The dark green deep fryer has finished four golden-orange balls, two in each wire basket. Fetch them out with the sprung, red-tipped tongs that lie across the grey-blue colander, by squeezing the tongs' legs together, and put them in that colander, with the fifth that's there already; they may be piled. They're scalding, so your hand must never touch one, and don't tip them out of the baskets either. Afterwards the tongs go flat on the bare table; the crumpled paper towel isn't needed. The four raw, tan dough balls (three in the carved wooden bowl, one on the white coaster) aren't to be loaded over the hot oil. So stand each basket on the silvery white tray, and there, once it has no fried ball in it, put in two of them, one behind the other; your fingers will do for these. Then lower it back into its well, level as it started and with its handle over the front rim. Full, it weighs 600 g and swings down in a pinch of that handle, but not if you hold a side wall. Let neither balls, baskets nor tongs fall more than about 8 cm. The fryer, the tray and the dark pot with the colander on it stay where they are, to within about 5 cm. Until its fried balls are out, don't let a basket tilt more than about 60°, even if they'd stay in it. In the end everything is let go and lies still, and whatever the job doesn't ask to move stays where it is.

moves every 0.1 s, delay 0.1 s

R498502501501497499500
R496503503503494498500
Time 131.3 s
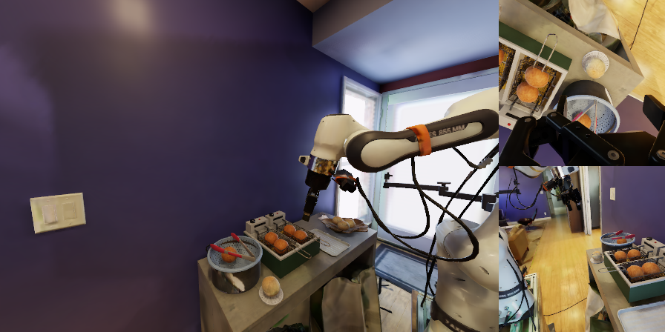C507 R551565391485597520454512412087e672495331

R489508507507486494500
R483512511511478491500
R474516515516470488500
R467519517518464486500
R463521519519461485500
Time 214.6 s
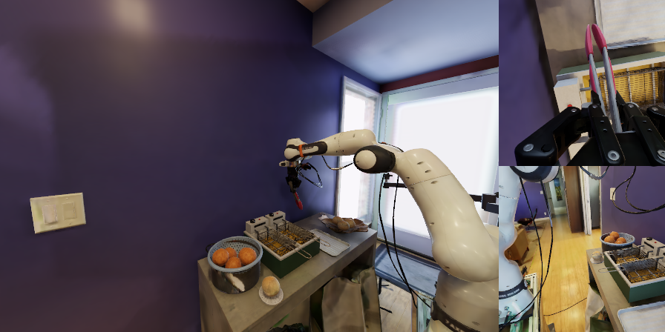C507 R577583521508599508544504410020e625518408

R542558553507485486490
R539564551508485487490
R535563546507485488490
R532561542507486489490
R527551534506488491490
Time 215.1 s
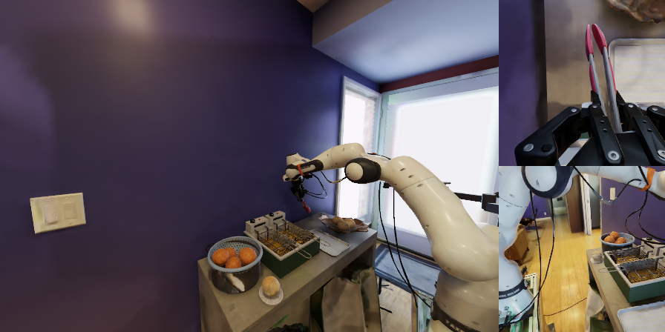C507 R593604537525595517555501417020e624527416

R523543529505489492490
R515529520503491495490
R510519515502492497490
R504509510502494500490
R500503507501495501490
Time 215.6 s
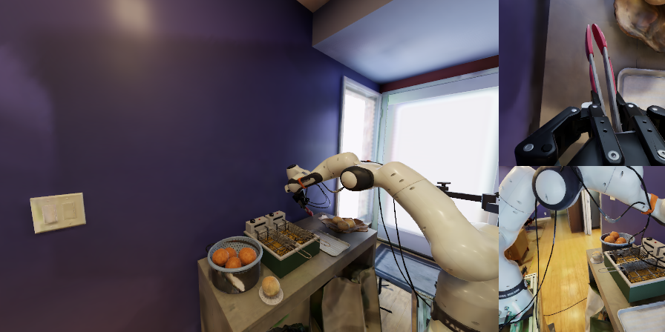C507 R601618545534591524561498421020e623535420

R499500505501495501490
R499501504500495501490
R499501504500496501490
R499501504500496502490
R499502503500497502490
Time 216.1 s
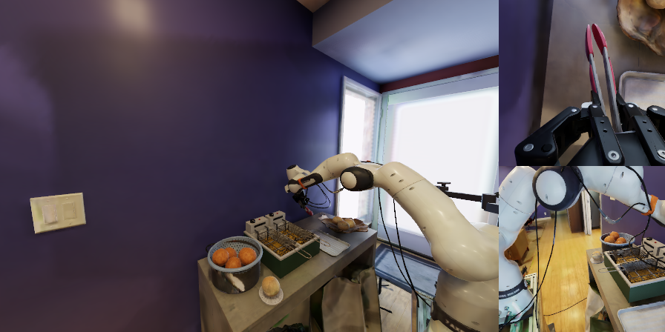C507 R601618546533591525563499422020e623535420

R500502502
R501503500
R500503498
R499503497
R498503497
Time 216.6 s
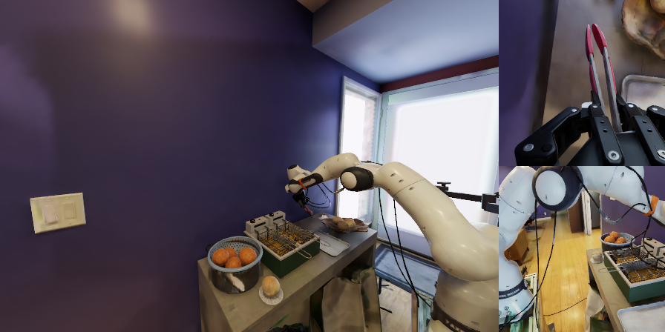C507 R601618548532591527565499424019e623535420

R497502497
R498501497
R499500498
hold
hold
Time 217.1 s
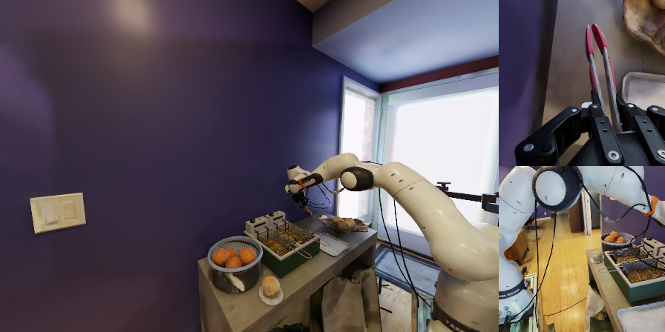C507 R601619547531591526565500424019e623535421

R500498499
R500498499
R500498499
R500504499
R501510499
R501527498
R502541498
R500548497
R498550497500501501490
R494545496499502502490
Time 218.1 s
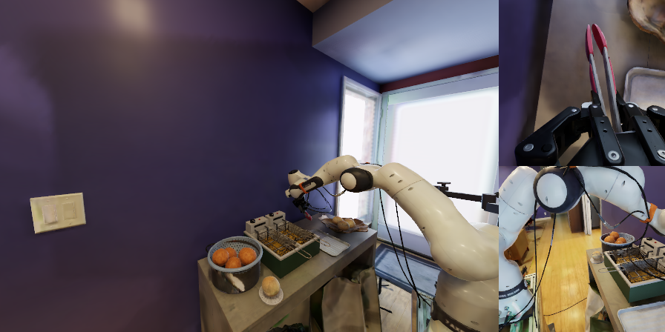C507 R601629545530592525566499425019e623537421

R491540495498502504490
R488537494496502506490
R489541493494503509490
R490546494492502510490
R492549495491501511490
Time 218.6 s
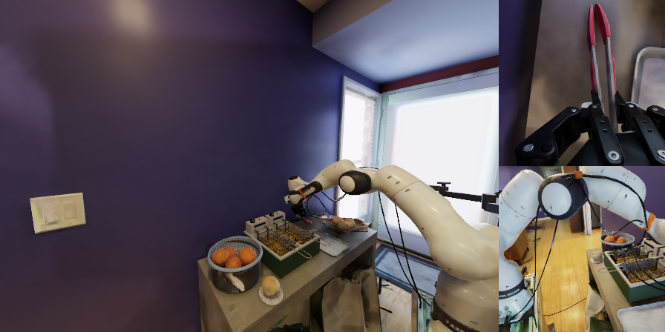C507 R596641541524595520566499425020e624541423

R496548499493501509490
R499546503494501507490
R501540505496501504490
R501534506498501502490
R501525507
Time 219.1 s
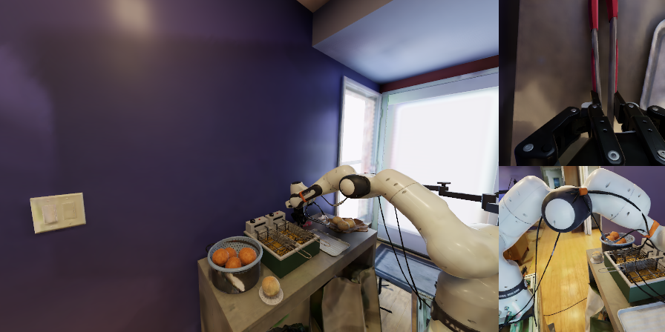C507 R594654538514598512565500424020e626547426

R501517508
R502512508
R502510508
R502509507
R501509507
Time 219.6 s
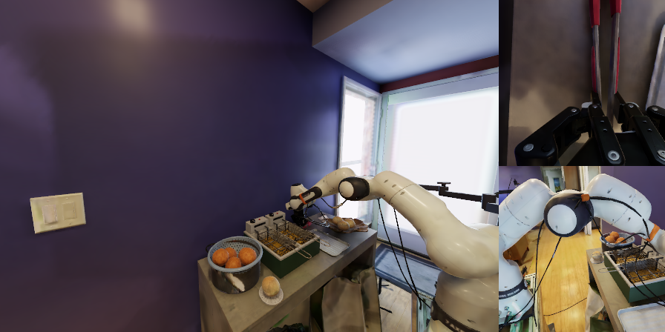C507 R594657538514598511565500424020e626550427

R501508506
R501506505
R501503503
R501500502
R501498500
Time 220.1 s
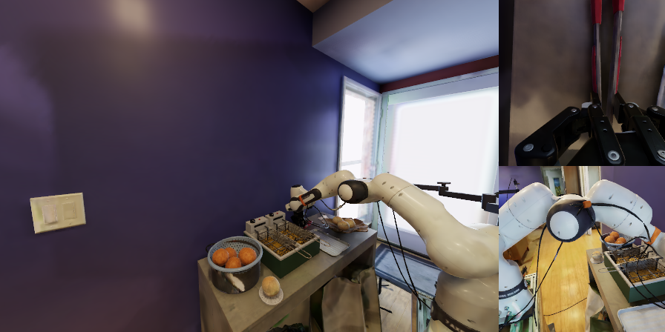C507 R594659540513598512565500424020e626553428

R501498499
R501498498
R501498498
R501498498
R501498498
R501498498
R501498498
R500498498
R500498498499500500540
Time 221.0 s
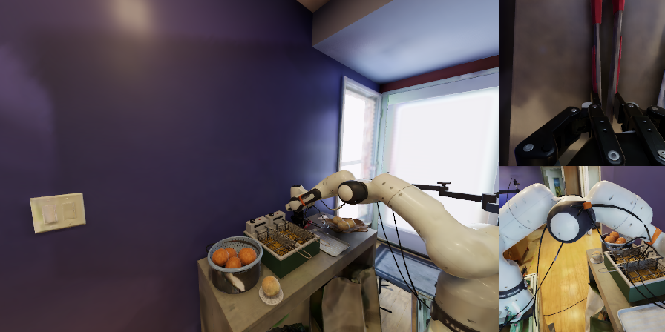C507 R594659540513598512565500424020e626554428

R500498498499500500540
R500498499500500500540
R499498500500500500540
R499498500500500500539
R499498500500500500530
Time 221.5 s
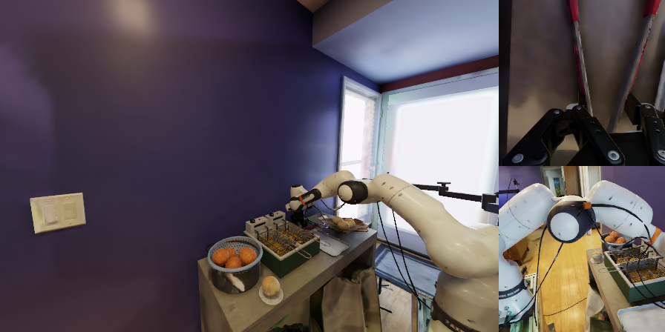C507 R594659540514598511565499424057e626553428

R499498500500500500521
R499499499500500500512
hold
hold
hold
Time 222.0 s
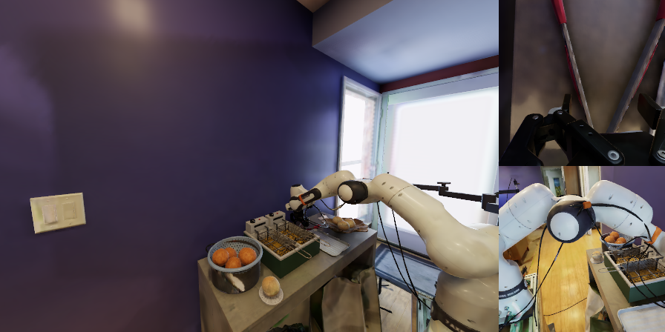C507 R594659540514598511565499424078e626552428

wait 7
R500493500
R500486500
R500466500
R500449499
R500427498
R499412496
R495409487499505501500
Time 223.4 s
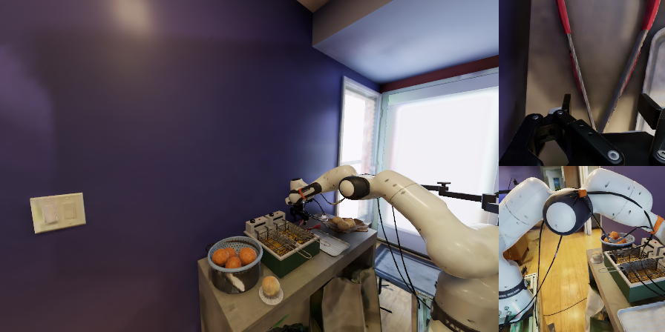C507 R594641542515598512564500423078e626545425

R490413479500510502500
R483435465500520503500
R478457454500528504500
R474479446500535504500
R473493442500539504500
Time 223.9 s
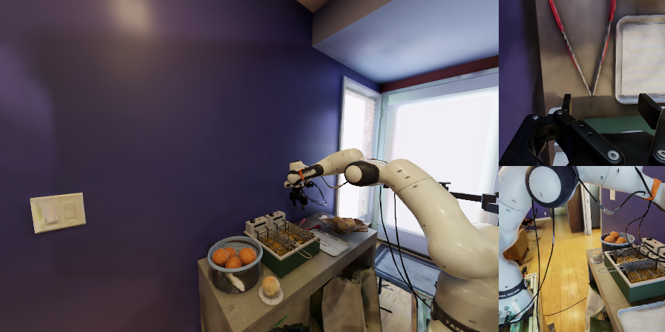C507 R588615533512599509548502412078e626530418

R474498440501541503500
R475498441501542504500
R475496443503543504500
R474495445504543504500
R474494446504542504500
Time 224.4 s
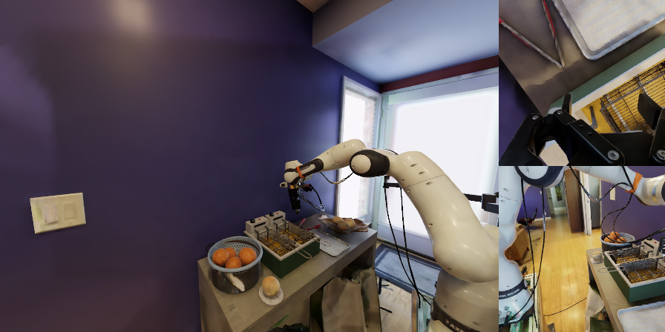C507 R576614511511599501499501400078e624518408

R473495447504542505500
R472495447504542505500
R472495448505542505500
R473495451505540504500
R474494454505538504500
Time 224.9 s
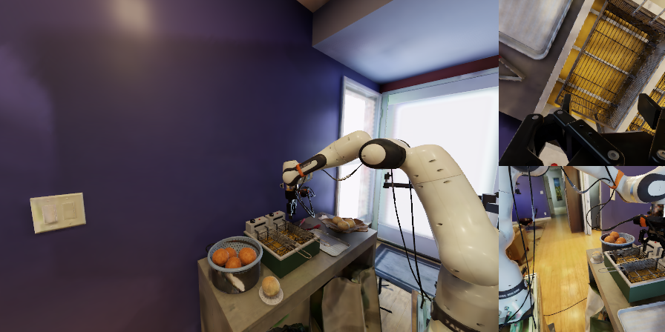C507 R565613490506600497448500414078e623509397

R478494462504532504500
R482495470504527504500
R487496481504520503500
R491497490504515503500
R493497497504509502500
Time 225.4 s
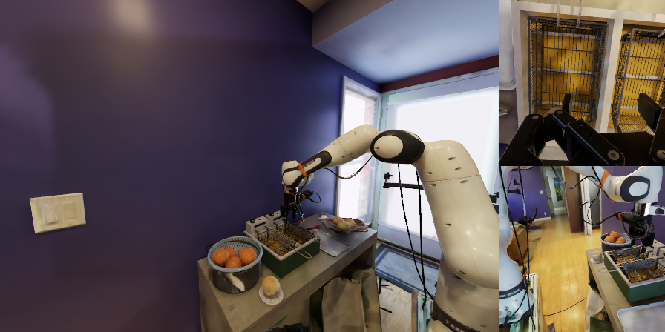C507 R558612475502600496422500438078e624503388

R494498502504506502500
R494498505504503501500
R494498506504502501500
R493497506504502501500
R493497507504501501500
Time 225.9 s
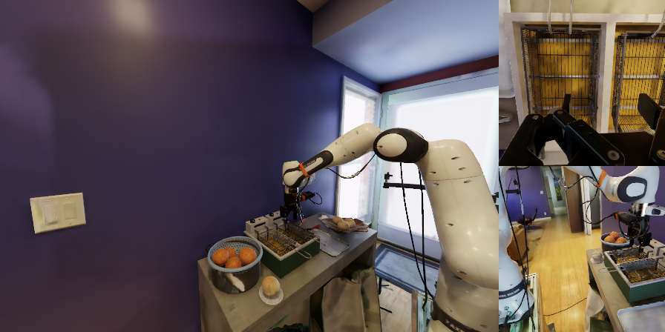C507 R558612474501600497418499442078e625502387

R495498505503501501500
R497498504
R500499503
R501500502
R501500501
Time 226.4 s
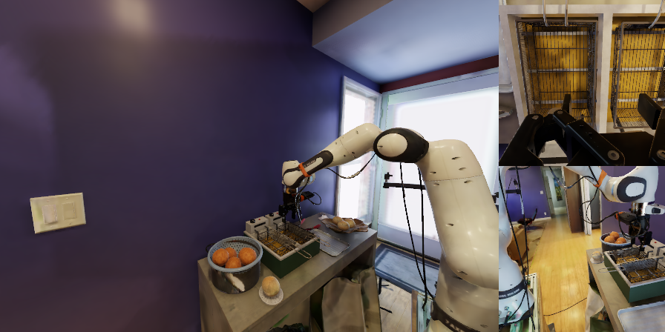C507 R556611475500600499417499444078e625502387

R502500501
hold
hold
hold
hold
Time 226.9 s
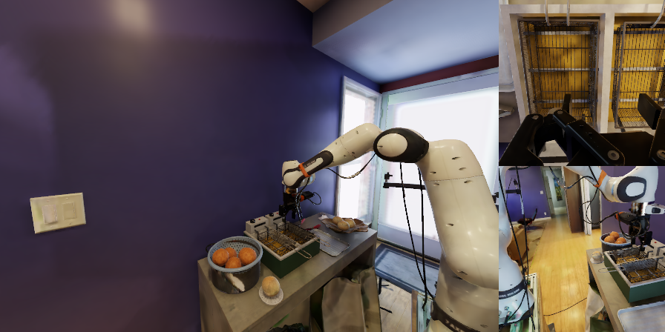C507 R557611475500600500418500443078e625502387

R500508500500500500460
R500515500500499500460
R500533501500499500460
R500548502500499500460
R499554503499499500469
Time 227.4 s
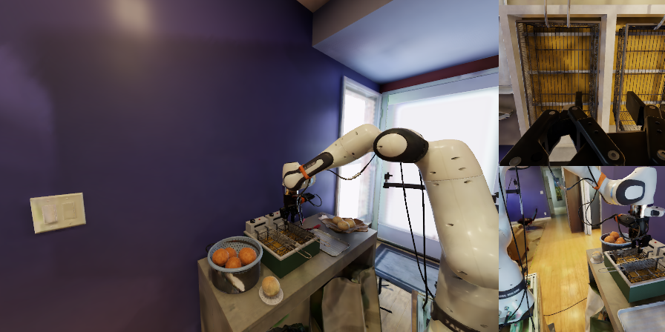C507 R557617475500600501418500443045e624503388

R498553504499499499479
R497542505499499500489
R497531506
R497518505
R497510505
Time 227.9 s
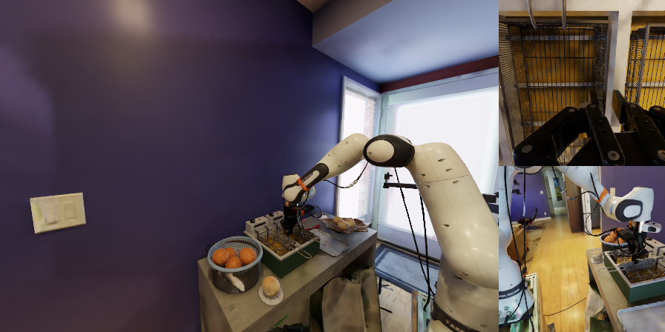C507 R557631474501600500418501443023e620506392

R498505505
R498503504
R498504504
R498504504
R498504504
R498503504
R498503504
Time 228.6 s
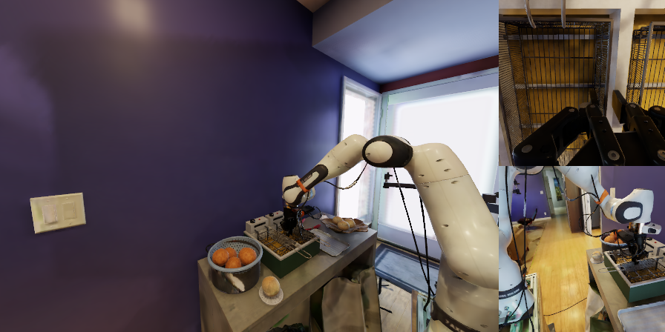C507 R557632475501600500418501443023e620507393

R498501504
R497500503
R497500501
R498499499
R498499498
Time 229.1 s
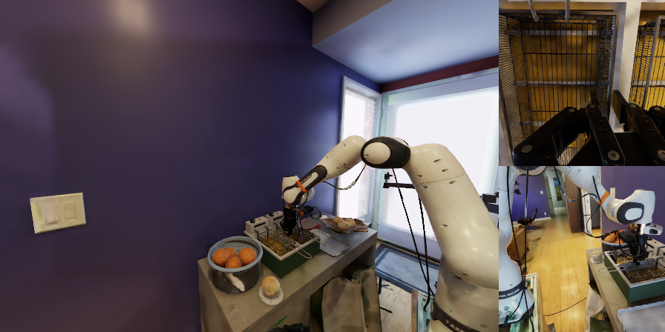C507 R557633476501600500418501442023e619508393

R499499497
R500499498
R501500498
R501500498
R501500498
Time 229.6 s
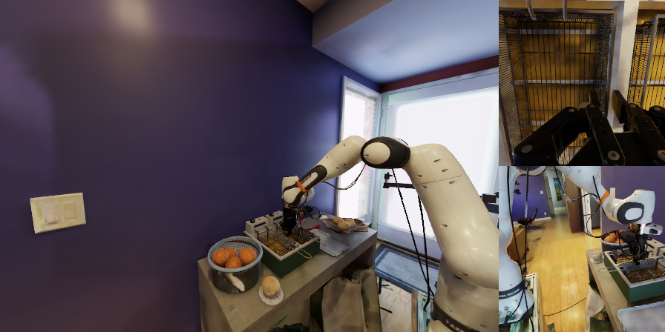C507 R557633476500600500418500442023e619508394

R501500498
R501500498
R501500498500500499476
R501500498500500499476
R501500498500500499480
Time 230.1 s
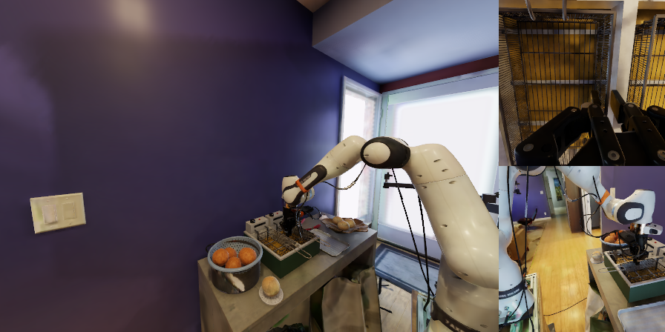C507 R557633476500600500418500442015e619508394

R501499499500500499490
R501500499500500499495
R501500499500500499495
R501500499500500499495
hold
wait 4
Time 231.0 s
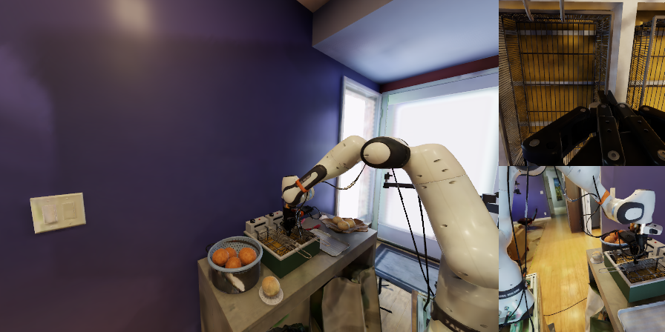C507 R557633476500600500418500442004e619508394

hold
R501495500501501499496
R501490500502501498496
R500476500503501497496
R500463501504501496496
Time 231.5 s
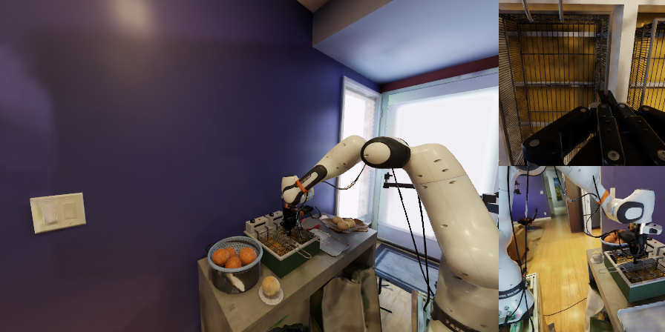C507 R557632475502600500419502442004e620507393

R501449502503501497496
R504438505503501499496
R517442511503502500496
R529451516503502501496
R549468523
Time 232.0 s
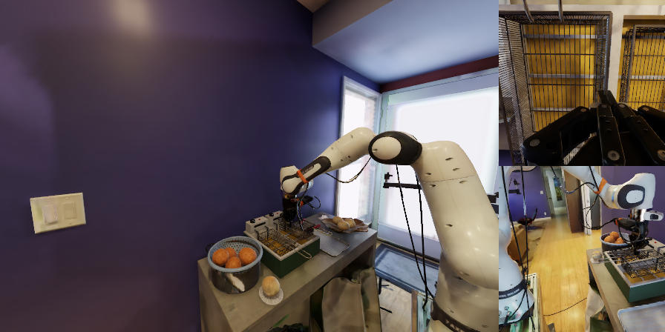C507 R558617475506600501418505443003e623503388

R564482528
R579492532
R586496533501500501496
R585495532
R580494530502499503496
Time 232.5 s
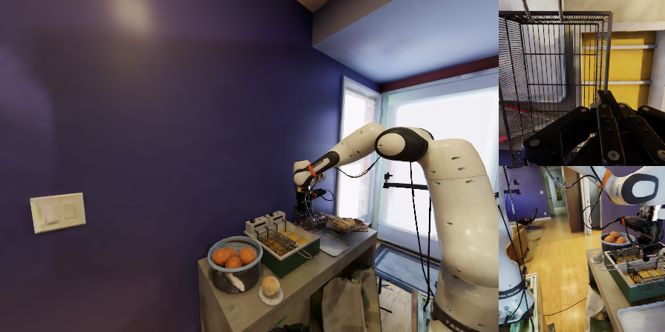C507 R584612487508600500417507445003e630500388

R567499526503499504496
R555505523503499504496
R537522517504499504496
R523537514504498505496
R509552511504498505496
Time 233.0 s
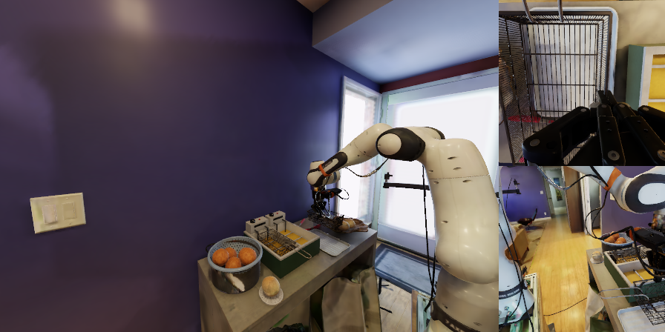C507 R610615494509600500416507446003e635501390

R501561509503498504496
R498557509503499503496
R497549510503499504496
R496533511504499504496
R496520511504499504496
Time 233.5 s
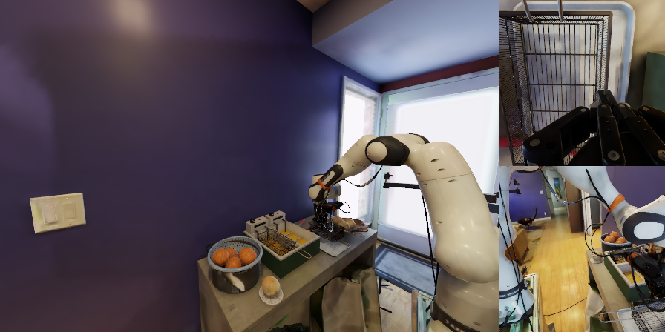C507 R612636494509600499417507445003e632506398

R496507511504499504496
R496499510504500504496
R496496511504500505496
R496495511504500505496
R496495511504500504496
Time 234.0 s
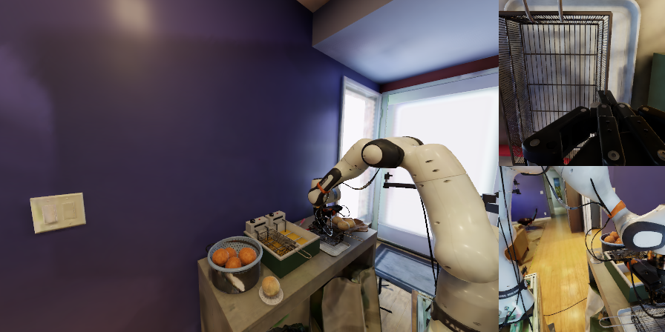C507 R612641494509600499417507445003e631508400

R497495510504499504496
R498496508503499503496
R499497505502500503496
R499498502
R499498500
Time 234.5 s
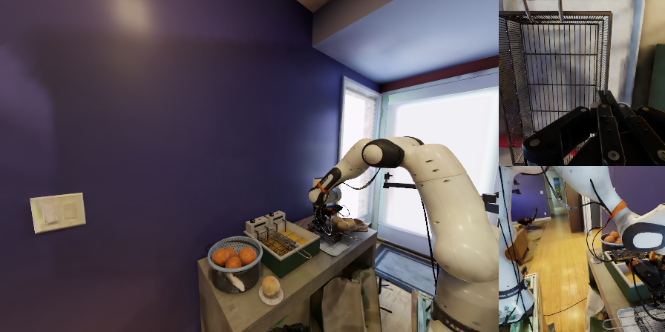C507 R612640497505600502417505445003e632508401

R499498498
R499499498
R500499498
R501500498
R501500498
R501500498
R501500498
R501500498
R501500498
hold
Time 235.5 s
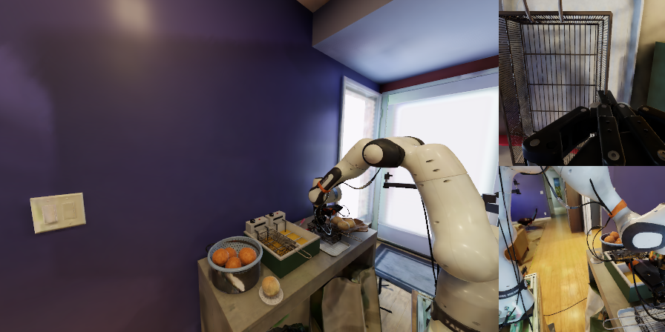C507 R611640497504600503417505445003e632508401

hold
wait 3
R502505501501500499496
R505511501
R505517502501500498496
R504521503
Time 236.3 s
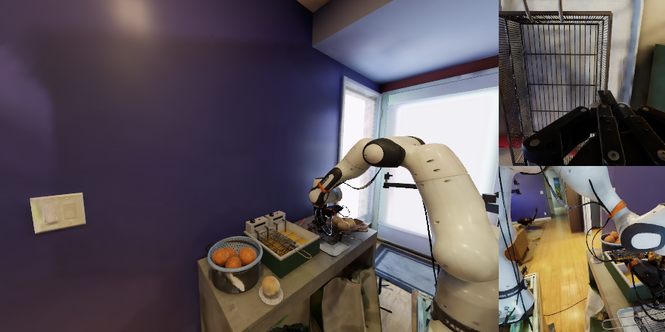C507 R612640496504600502417505445003e632508400

R503522504
R501522506
R501518506
R500513507
R500509507
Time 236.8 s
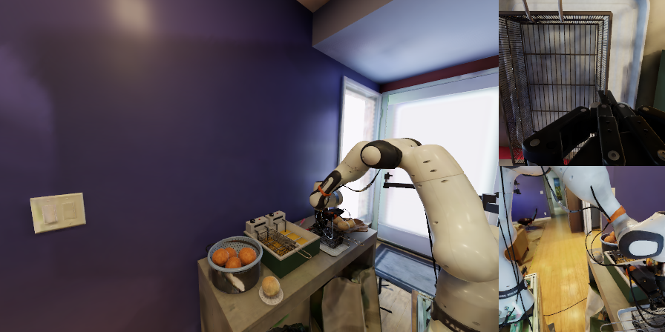C507 R613646495505600502417506445003e632509402

R500507507
R500506507
R500506507
R500506506
R500505506
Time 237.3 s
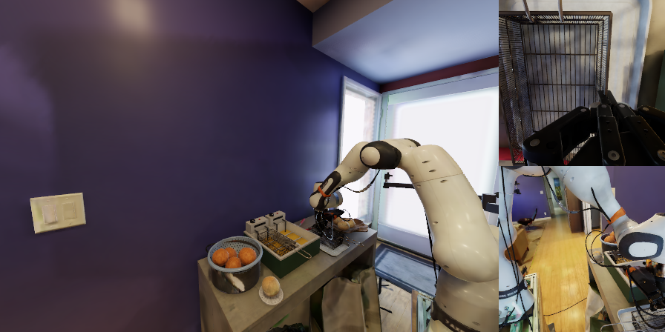C507 R613646496505600503417506445003e631510403

R500503506
R500501505
R500500503
hold
hold
